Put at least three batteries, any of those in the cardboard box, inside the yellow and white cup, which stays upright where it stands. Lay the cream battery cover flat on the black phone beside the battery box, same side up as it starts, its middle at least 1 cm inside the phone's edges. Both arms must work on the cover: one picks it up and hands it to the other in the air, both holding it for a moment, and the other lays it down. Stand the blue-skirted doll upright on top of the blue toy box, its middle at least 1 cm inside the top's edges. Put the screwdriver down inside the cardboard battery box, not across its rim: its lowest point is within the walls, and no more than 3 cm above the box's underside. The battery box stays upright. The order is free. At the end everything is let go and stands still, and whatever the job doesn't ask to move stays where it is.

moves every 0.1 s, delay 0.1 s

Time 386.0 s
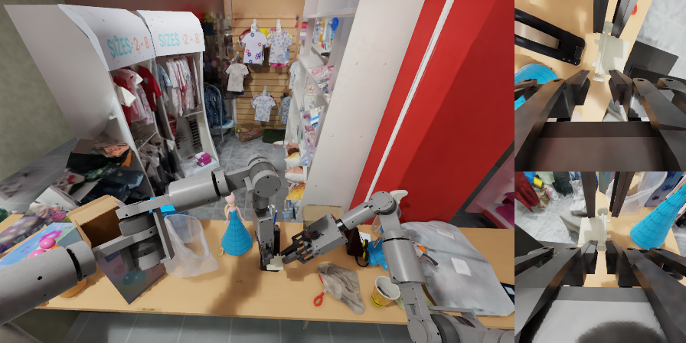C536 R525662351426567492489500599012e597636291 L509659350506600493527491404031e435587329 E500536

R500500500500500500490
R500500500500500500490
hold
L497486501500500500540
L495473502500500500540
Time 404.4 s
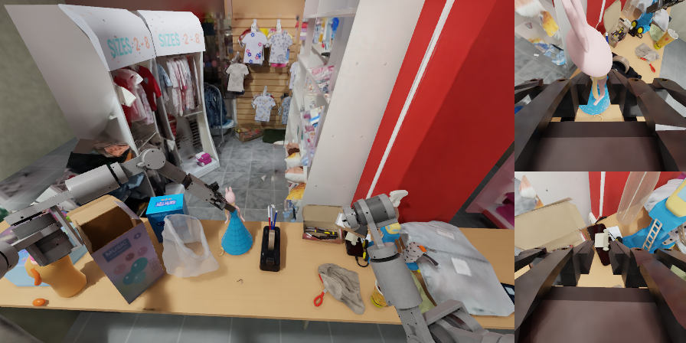C536 R597667384540577550582494443023e595638286 L477653400567573512542476412022e369593332 E500536

L500468501
L500458501
L501452501
L501449500
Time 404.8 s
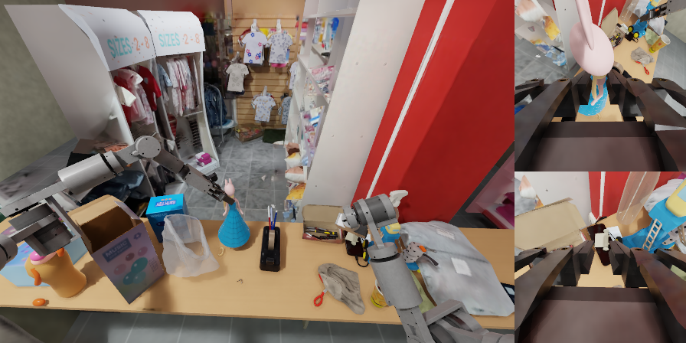C536 R597667384540577550582494443023e595638286 L477639400567574512542476413021e368588335 E500536

L501448501
L500450501
L501449500
L501450500
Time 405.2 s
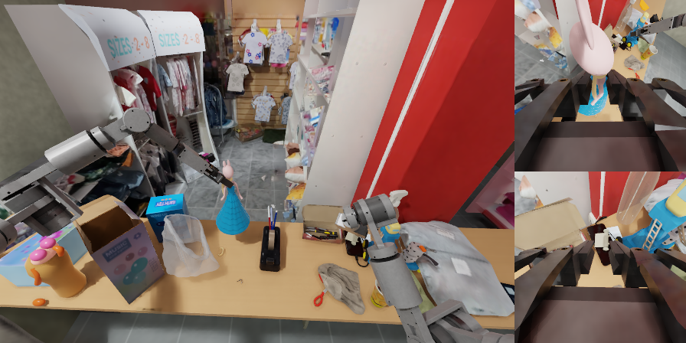C536 R597667384540577550582494443023e595638286 L477618400566574512542476413020e368577339 E500536

L501449500
L500449500
L500469501
L501490501
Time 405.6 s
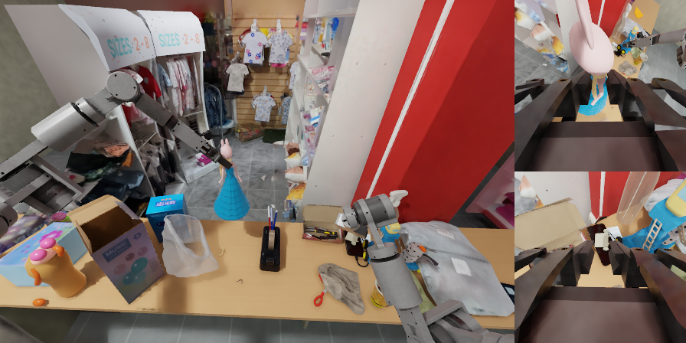C536 R597667384540577550582494443023e595638286 L477598400567573512542476412020e370567342 E500536

hold
hold
hold
hold
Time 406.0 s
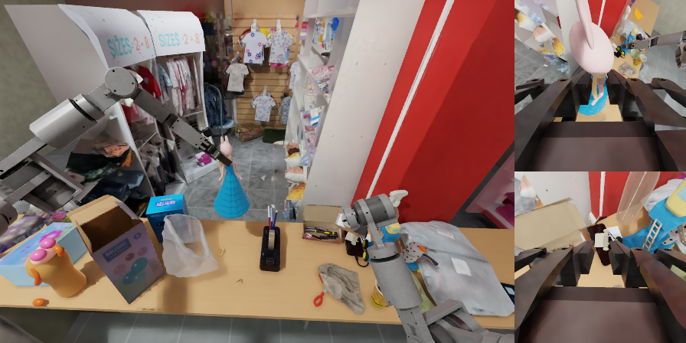C536 R597667384540577550582494443023e595638286 L477597400567574512542476412020e369566342 E500536

L491499504500499500490e495502498
L465498514500496499490e484508494
L433498524499493499490e470514488
L407500527498490499490e462516483
L391502522498488499490e456518478
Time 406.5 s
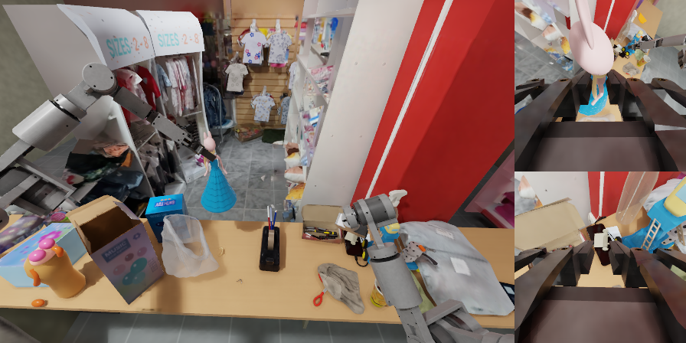C536 R597667384540577550582494443023e595638286 L457596407567572516547475416020e362569338 E500536

L385504515497488499490e456517475
L394506505497489499490e461513475
L416505498498492499490e469510478
L449505496498495500490e482506487
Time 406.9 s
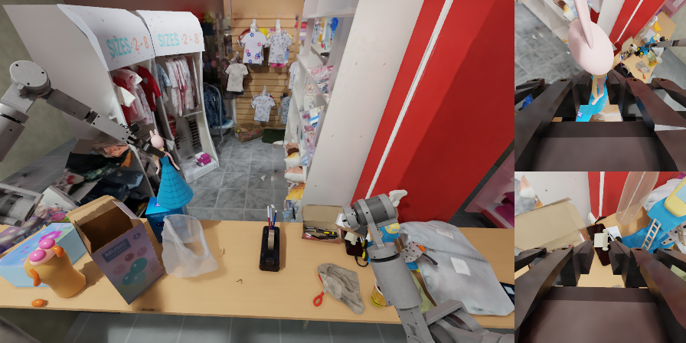C536 R597667384540577550582494443023e595638286 L411597411565572525560471425020e345576329 E500536

L481502498e493502495
L497501499
hold
hold
